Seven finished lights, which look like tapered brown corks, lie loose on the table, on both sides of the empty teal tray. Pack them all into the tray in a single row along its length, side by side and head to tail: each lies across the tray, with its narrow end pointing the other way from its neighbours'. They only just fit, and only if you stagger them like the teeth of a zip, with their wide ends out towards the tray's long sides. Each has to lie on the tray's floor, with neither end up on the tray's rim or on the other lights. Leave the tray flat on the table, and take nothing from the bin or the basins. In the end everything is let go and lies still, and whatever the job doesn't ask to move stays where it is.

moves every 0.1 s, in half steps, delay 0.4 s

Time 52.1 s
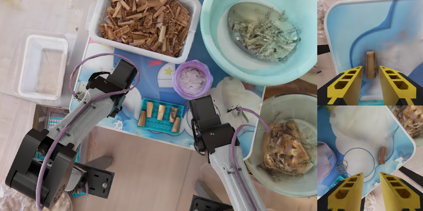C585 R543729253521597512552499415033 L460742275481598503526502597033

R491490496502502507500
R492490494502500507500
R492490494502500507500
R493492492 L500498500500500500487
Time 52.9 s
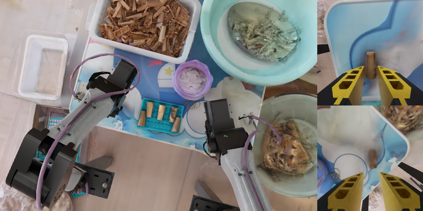C585 R547731250517598508543500410033 L460743275480598503525502597023

R501502496
hold
L500488500
L502476501
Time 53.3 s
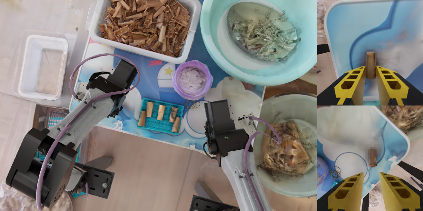C585 R546730250515598508543501410033 L460743275480598503525502597021

L500458503
L502440504
L506438499502514497490
L510442493501526498490
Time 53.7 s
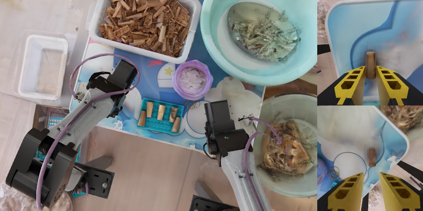C585 R546731249515599508543500410033 L460742275480598502525503597021

L521456481500542500490
L531466475499552502490
L535472476500556500490
L534478478500556500490
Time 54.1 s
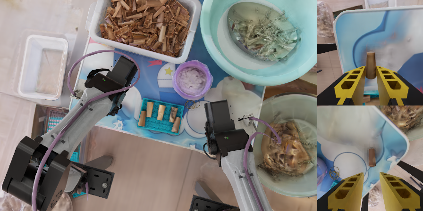C585 R546731249515599508543500410033 L461735276481598504527501596021

L531482481501558498490
L533486479500558500490
L531492478500560500490
L531496478500560500490
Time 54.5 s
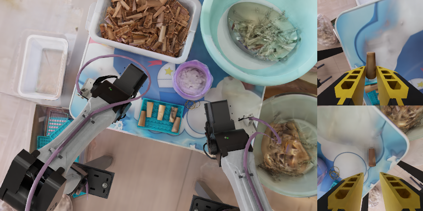C585 R546731249515599508543500410033 L466731272482598507549502587021

L531498478501560498490
L533496482502560497490
L539498484504560495490
L541500485504560495490
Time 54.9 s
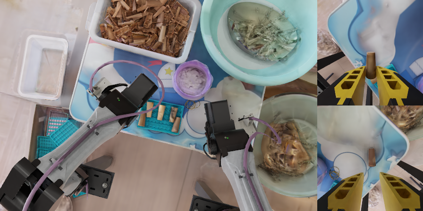C585 R546731249515599508543500410033 L472729269484598512571503570021

L542502484502560494490
L545502483502560494490
L548502483502560491490
L549502481502558491490
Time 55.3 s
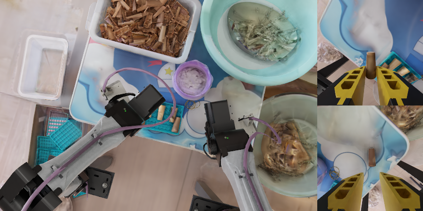C585 R546731249515599508543500410033 L477729265487598515588505547021

L537502487502544491490
L536504489502538491490
L533504489500534490490
L533506489500532490490
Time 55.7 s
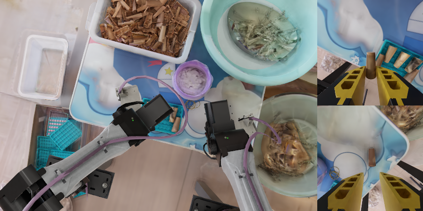C585 R546731249515599508543500410033 L482730262491598517598506520021

L533506489499530492490
L526506492499522492490
L525508493499522492490
L523514492499522492490
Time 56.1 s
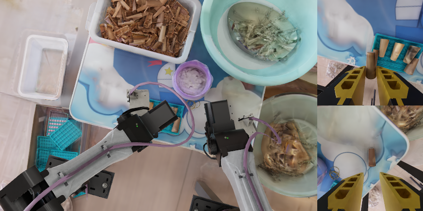C585 R546731249515599508543500410033 L486730260494598519600506503021

L524516491499522492490
L522516491498520493490
L520512497498514493490
L517510498498510493490
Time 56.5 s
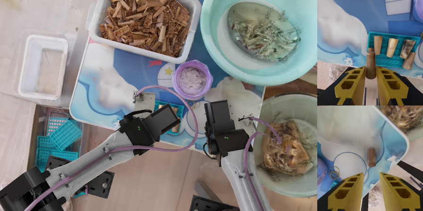C585 R546731249515599508543500410033 L488731259497598519600505493021

L514508498498508493490
L514506498498506493490
L512506497498506493490
L512506497498506493490
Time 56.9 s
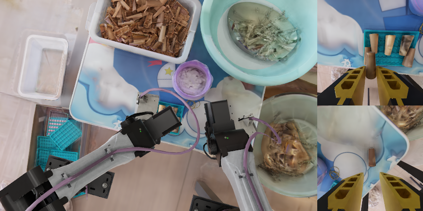C585 R546731249515599508543500410033 L489732258498598519599505486021

L510506497499504494490
L507504500
L504500501
hold
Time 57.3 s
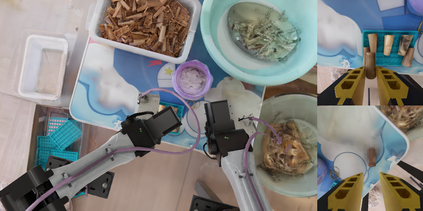C585 R546731249515599508543500410033 L490732258499598519599504485021

hold
hold
hold
L516510505
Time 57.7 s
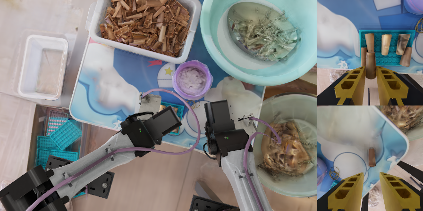C585 R546731249515599508543500410033 L491733258501598519599502483021

L533520509500502500490
R516518505 L532530511
R530536510501498496500 L529528514
R527550510 L525518513505498494490
R514556511500494497500 L519516511505498494490
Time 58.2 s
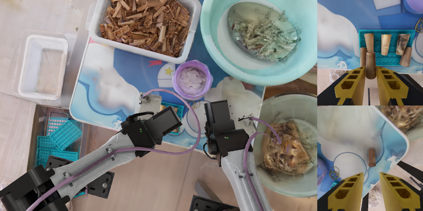C585 R546731249515599508543500410033 L491734258501598518598502483021

R503548512503494500500 L511512506
R502536514504496501500 L505508504
R501522516 L503504502
R500512513 L500502503
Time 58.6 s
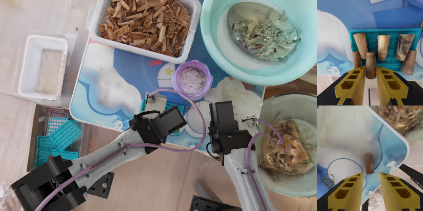C585 R550736249517598506541499409033 L495739259501598518598503482021

R501508508 L499502502
R502506504 L499504502
R502506501 L499502502499498502514
R503508500 L499502502499498502507
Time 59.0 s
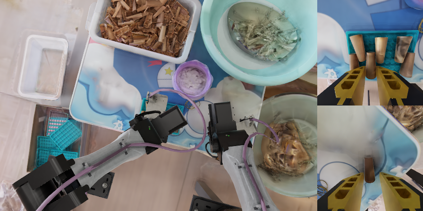C585 R550740249517598508542500409033 L496740259502598519598501481021

R503506500
R500504500
hold
hold
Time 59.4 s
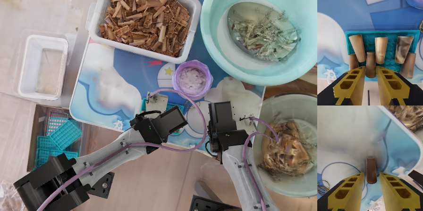C585 R550741250517598509542501409033 L496740259502598519598502481026

hold
R499500502500498500491
R499500502500500500491
R499500502500500500495
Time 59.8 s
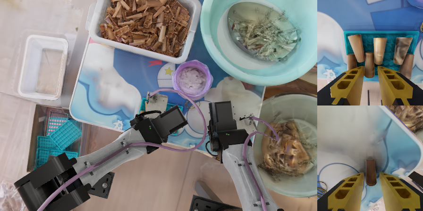C585 R550741250517598508543500410033 L495741259502598518598502482028

hold
hold
hold
R499498502500500500487
R499498502500500500487
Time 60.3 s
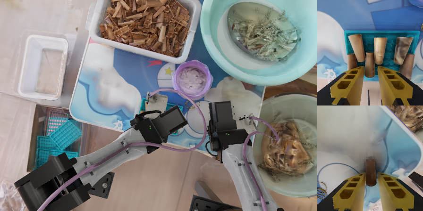C585 R550742250517598508543500410024 L495740259501598518598502482028

R500498500500500500491
R502498501500500500492
R502498501500500500492
L500488500
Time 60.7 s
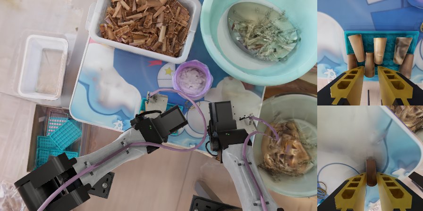C585 R550742250517598508543500410021 L495740259501598518598502482028

L500478500
R499488502 L500458500
R499476502 L498444499
R500458500 L490414500505500496500
R501444498 L477394501510500497500
R490442497502492501490 L452400504511500498511
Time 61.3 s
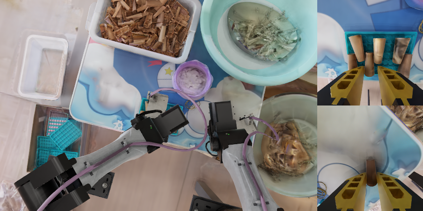C585 R550742250517598508543500410021 L496739259501598518598502482028

R476448495500484500490 L431418506510502503511
R469458492498476499490 L413436510511502506507
R473470490497480500490 L428458506507504508500
R469476495500476500490 L425472507510506507514
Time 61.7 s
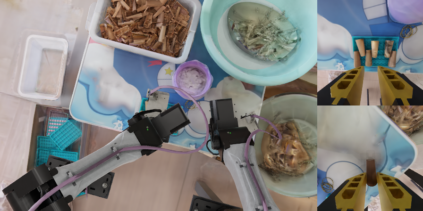C585 R550736251517598508543500410021 L496727260505598521598499482030

R462478497500474500490 L417484508510506507514
R449478502502468501490 L400484513511506506508
R460480503502474501490 L421486509511506506500
R462486501502474501490 L426492510511510506509
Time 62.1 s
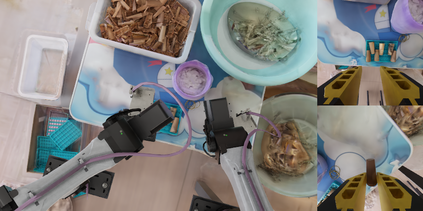C585 R546731251516598509552499414021 L487715262506596526599498484041

R460490500502472501490 L421502509508512506509
R452490501502468501490 L408504514509510504505
R460490503502474501490 L432500507509512502500
R461494506500474503490 L441504506509516502500
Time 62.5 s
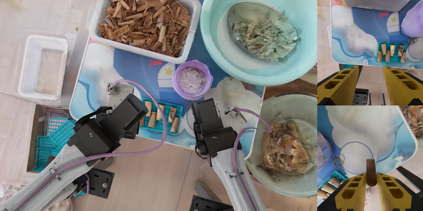C585 R539729252515598511563499423021 L475712264506595531599499486053

R458498503499472502490 L437510508507516500500
R450500503499466502490 L423512513508514499500
R458500503499472502490 L447506511510516497500
R448500506500466503490 L458510513512520497500
